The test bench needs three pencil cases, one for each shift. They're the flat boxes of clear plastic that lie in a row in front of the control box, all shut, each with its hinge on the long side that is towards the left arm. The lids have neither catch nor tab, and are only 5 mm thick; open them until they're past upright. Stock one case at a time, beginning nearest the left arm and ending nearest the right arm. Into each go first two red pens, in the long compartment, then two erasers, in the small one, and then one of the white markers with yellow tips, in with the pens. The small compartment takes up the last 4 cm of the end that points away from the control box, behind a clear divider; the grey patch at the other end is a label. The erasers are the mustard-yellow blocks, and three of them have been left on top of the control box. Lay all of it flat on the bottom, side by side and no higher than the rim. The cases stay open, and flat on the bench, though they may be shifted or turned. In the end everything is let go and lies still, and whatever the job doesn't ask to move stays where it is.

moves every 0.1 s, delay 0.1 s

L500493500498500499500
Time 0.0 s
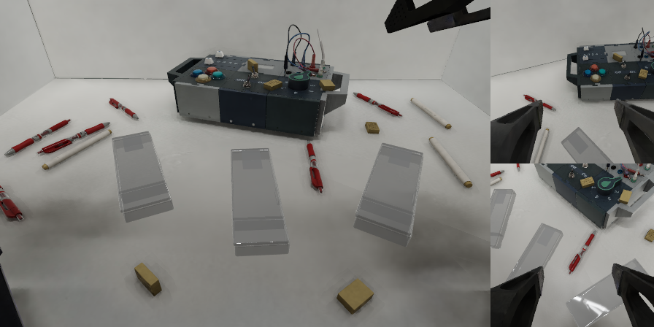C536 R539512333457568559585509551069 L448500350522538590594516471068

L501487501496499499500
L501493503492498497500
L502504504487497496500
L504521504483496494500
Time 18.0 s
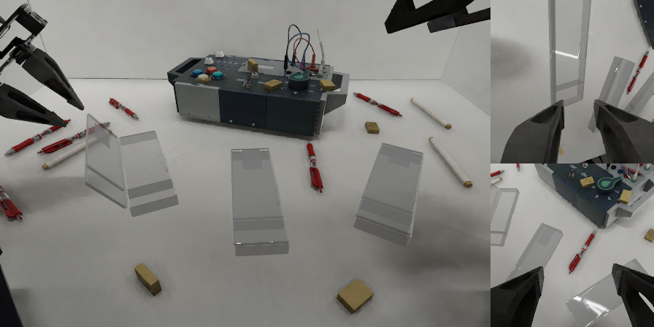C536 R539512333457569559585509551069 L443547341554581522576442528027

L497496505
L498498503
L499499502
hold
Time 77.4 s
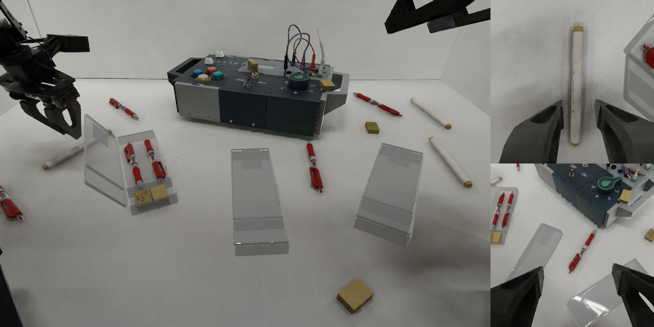C536 R539512333457569559585509551069 L420572366511597520586501448028

L500517498
L500516498
L500513499
L500511499
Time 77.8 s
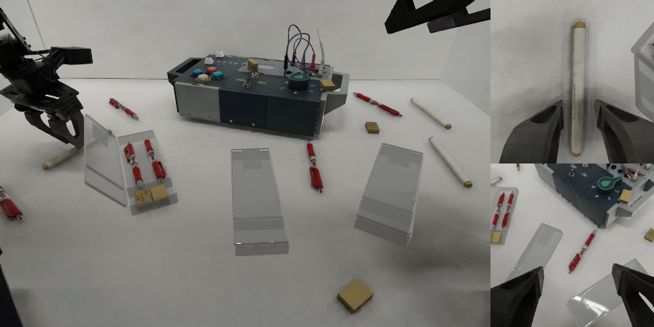C536 R539512333457569559585509551069 L420578366511597520585501448028

L500509500
L500509499
L500508499
L501506499
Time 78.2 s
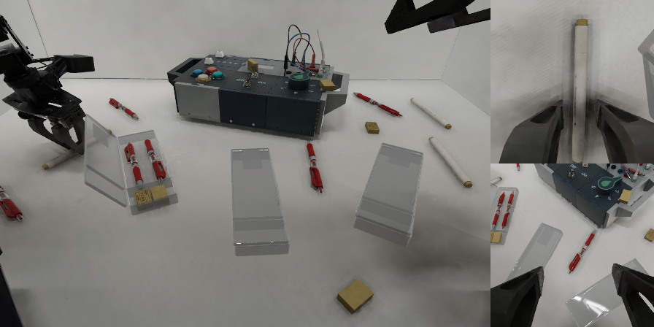C536 R539512333457569559585509551069 L420580366511597521585501448028

L501505499
L501504499
L501503499
hold
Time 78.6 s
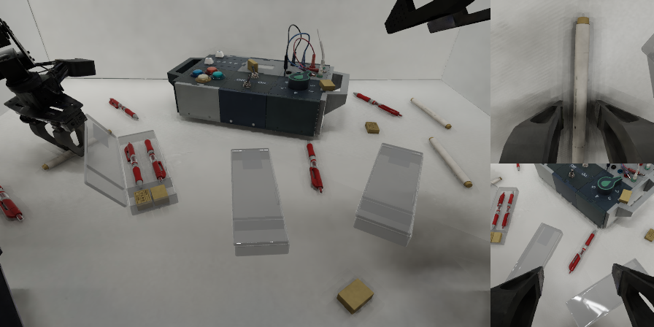C536 R539512333457569559585509551069 L420582366511597521586501448028

hold
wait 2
L500500499499500501472
L500500499499500501472
L501500500500501500485
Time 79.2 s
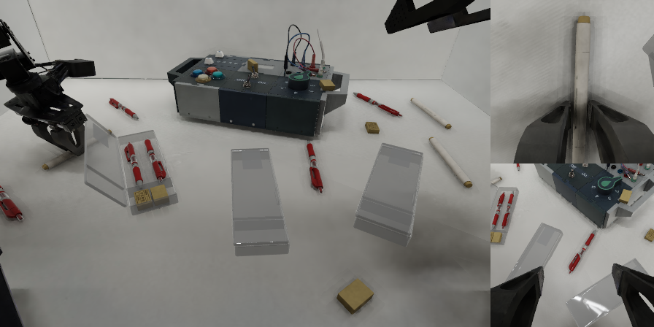C536 R539512333457569559585509551069 L420582365510597520586501449010

L501500500500501500490
L501500500500500500490
L501500500500500500490
L500490500
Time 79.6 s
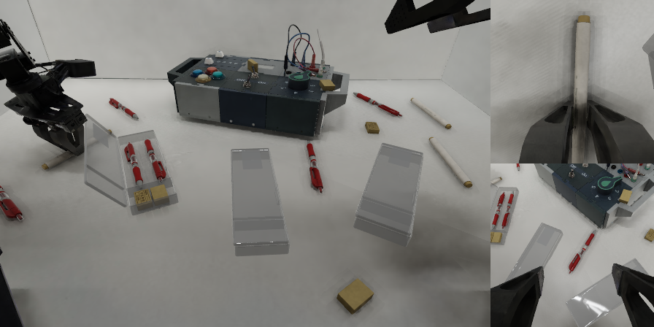C536 R539512333457569559585509551069 L420582365511597520586502448010

L500481500
L499463502500495500490
L499450504501490501490
L500438505501484501490
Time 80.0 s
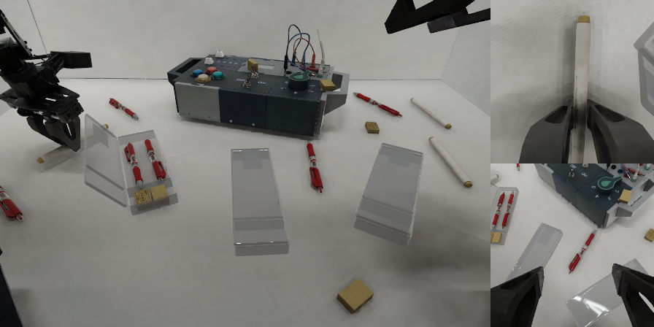C536 R539512333457569559585509551069 L420576364510598518588499453010

L502432506501482502490
L515444504501481502490
L526458500502482502490
L526473501502488501490
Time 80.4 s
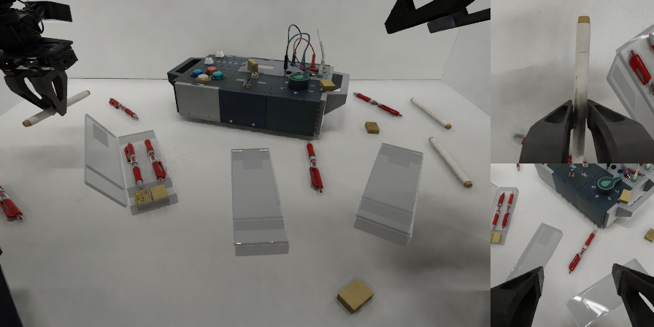C536 R539512333457569559585509551069 L422558363505598517597499477010

L530484497502490501490
L534492492501489501490
L541494490502488501490
L531495494502493501490
